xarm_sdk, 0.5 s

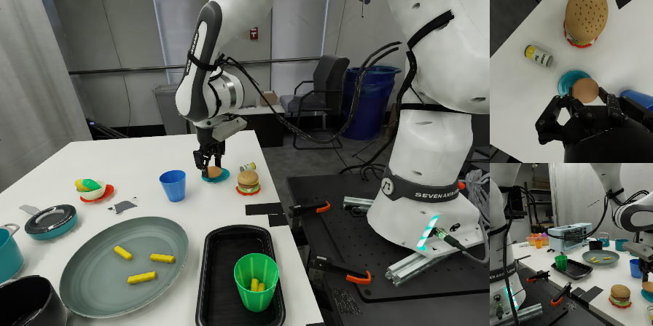R 439 -332 39, 2 0 -100, 57 82 1, 64. Camera 365 380 449, -5 -88 -48, -100 8 -4
arm.set_servo_cartesian([438.6, -332.3, 39.1, 179.4, 1.0, 144.9])
arm.set_gripper_position(625)

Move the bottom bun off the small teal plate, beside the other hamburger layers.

arm.set_servo_cartesian([426.0, -249.4, 48.1, 180.1, 0.0, 144.5])
arm.set_gripper_position(535)
